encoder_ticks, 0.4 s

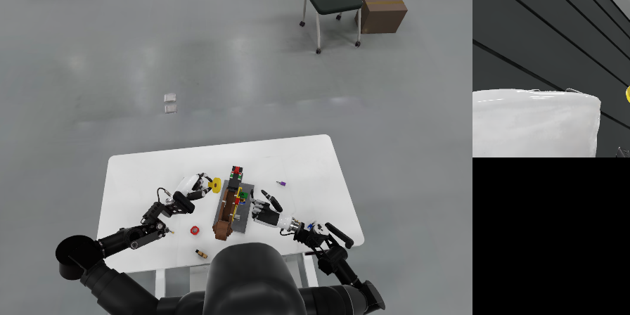R joints 3 -24 71 112 60 -15 -33, 362 -89 352, 75 18 63, 27 80 -54, 33, tips -58 131 185, -66 181 196, -55 135 143, -77 133 138, -98 136 136. L joints -84 53 18 -110 35 33 -5, 430 82 286, 7 -87 -49, 91 -14 39, 16, tips 24 137 190, 29 173 201, 30 137 150, 52 135 148, 72 138 148. Camera 2 -7 1229, 50 -1 -87, -6 -100 -2
2079,1770,2861,3324,2736,1872,1677,33,-58,131,185,-66,181,196,-55,135,143,-77,133,138,-98,136,136,1095,2654,2252,791,2451,2421,1985,16,24,137,190,29,173,201,30,137,150,52,135,148,72,138,148

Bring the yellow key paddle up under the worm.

2061,1858,2808,3356,2992,1829,1720,25,-58,131,185,-66,177,196,-55,135,143,-77,133,138,-98,136,136,1229,2518,2111,810,2402,2525,1861,0,24,137,190,29,173,201,30,137,150,52,135,148,72,138,148
